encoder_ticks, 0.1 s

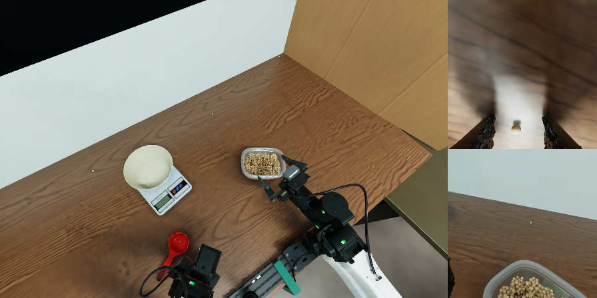R joints -2 1 1 -4 -8 -13, 242 -238 197, 99 9 -7, 10 -97 22, 92. L joints -55 81 30 -39 0 -74, 104 105 13, -1 0 -100, 34 -94 -1, 26. Camera 138 9 771, 37 -25 -89, -55 -83 1
2031,2062,2056,2006,1957,1895,92,1424,2966,2385,1607,2051,1211,26

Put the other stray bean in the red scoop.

2031,2062,2056,2006,1957,1895,92,1424,2966,2385,1607,2051,1211,23
